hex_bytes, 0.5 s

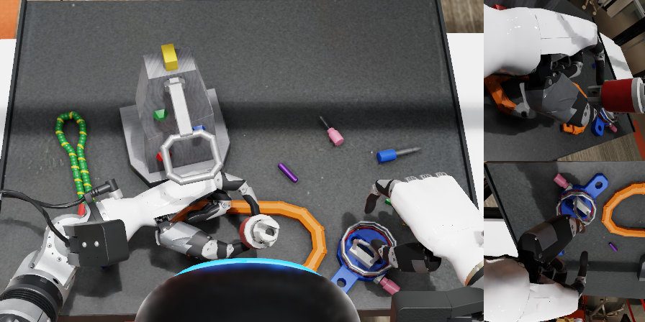R 175 751 266, -47 87 17, -19 -29 94, 30, tips 5 77 183, -5 125 180, -14 82 116, -32 84 115, -51 89 116. L 33 754 258, 90 20 -38, -42 19 -89, 27, tips -3 -76 183, -12 -122 179, -21 -81 116, -38 -83 114, -56 -87 113. Camera 861, 3 91 42, 100 -3 0

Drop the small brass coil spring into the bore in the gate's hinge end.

65C7FD88A9BD442632BC88008157FB8007EE7FB800800800800800800800800800800800800800800800FFF800800800800800800800800800800800800800800800
